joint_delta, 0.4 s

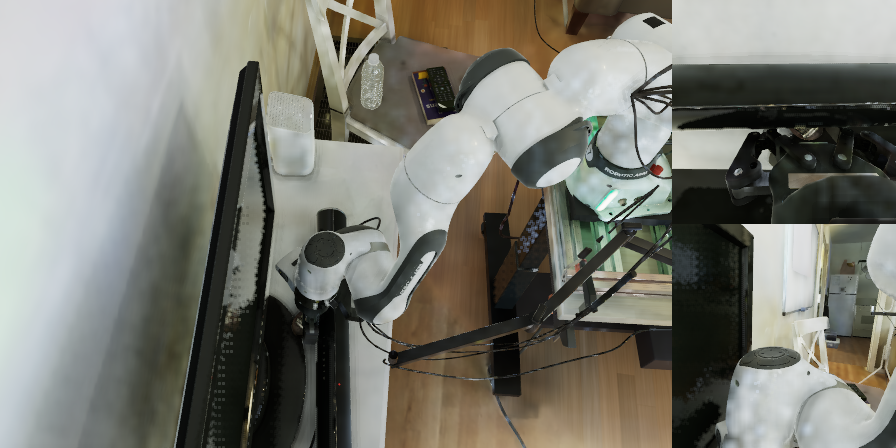R joints 30 63 -4 -93 6 164 19, 606 294 18, 13 5 -99, -9 100 4, 82. Camera 520 712 1296, 3 -46 -89, -100 -7 1

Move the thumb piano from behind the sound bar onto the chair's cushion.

R499506502503507520499460
